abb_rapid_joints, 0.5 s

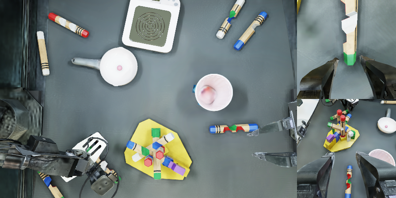R joints 7 -54 54 4 32 -5, -47 -196 259, -15 84 -53, 98 17 1, 35. L joints -20 2 45 0 45 26, -87 222 19, 0 2 -100, -69 73 1, 37. Camera 7 -5 863, 7 6 -100, 0 -100 -6
T_ROB_R: MoveAbsJ [6.7,-54.4,53.8,4.4,31.5,-4.7], vmax, fine, tool0;
T_ROB_R: g_MoveTo 35.0;
T_ROB_L: MoveAbsJ [-20.0,1.9,44.6,-0.1,44.5,25.5], vmax, fine, tool0;
T_ROB_L: g_MoveTo 36.7;

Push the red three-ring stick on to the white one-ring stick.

T_ROB_R: g_MoveTo 36.0;
T_ROB_L: MoveAbsJ [-13.8,-8.9,45.3,-0.7,52.1,30.3], vmax, fine, tool0;
T_ROB_L: g_MoveTo 37.6;
